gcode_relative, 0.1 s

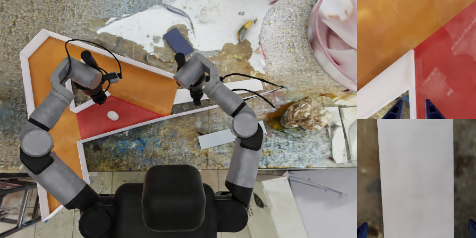R 476 -142 21, 4 -24 -97, -99 -15 0, 91. L 449 291 39, 0 0 -100, -87 -49 0, 22. Camera 155 -15 1068, 18 -4 -98, -1 -100 4

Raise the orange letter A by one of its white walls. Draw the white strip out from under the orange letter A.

T1 G91 G1 X0.0 Y0.2 Z-3.8 A0.0 B0.0 C0.0 S90.7
T2 G91 G1 X0.0 Y0.0 Z0.0 A-0.1 B-0.1 C0.0 S0.0
